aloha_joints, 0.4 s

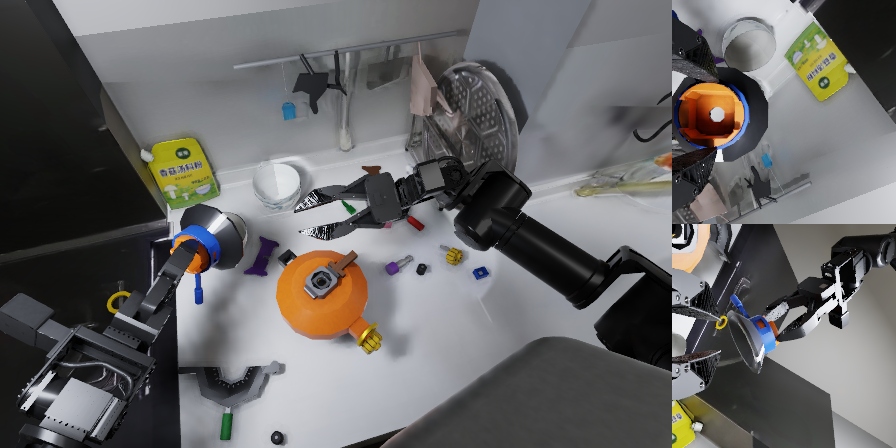R joints -49 -34 49 -81 -31 -18 56, 506 41 248, 3 99 -12, 88 3 48, 30. L joints -74 95 -96 -141 137 -21 11, 491 234 242, 87 -39 -31, 4 -56 83, 66. Camera 143 81 766, 54 -15 -83, -26 -97 0
[-1.290, 1.663, -1.670, -2.457, 2.391, -0.364, 0.184, 0.71, -0.855, -0.594, 0.862, -1.413, -0.537, -0.316, 0.974, 0.33]

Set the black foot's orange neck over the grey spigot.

[-1.264, 1.635, -1.713, -2.440, 2.393, -0.439, 0.025, 0.26, -0.833, -0.527, 0.840, -1.378, -0.582, -0.236, 0.977, 0.31]
